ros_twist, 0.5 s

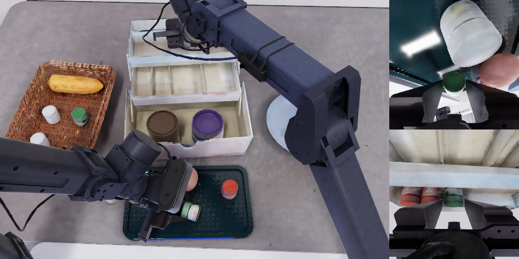R 526 30 165, 67 14 -72, -20 98 1, 40. L 160 24 28, -2 -67 -74, 92 -30 25, 33. Camera -102 -8 715, 56 3 -83, 4 -100 0

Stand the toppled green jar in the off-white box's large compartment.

right_twist: {linear: {x: -0.014, y: -0.001, z: 0.030}, angular: {x: 0.00, y: 0.00, z: 0.00}}
right_gripper: {position: 0.037}
left_twist: {linear: {x: 0.068, y: 0.013, z: 0.108}, angular: {x: 0.22, y: -0.21, z: -0.14}}
left_gripper: {position: 0.019}
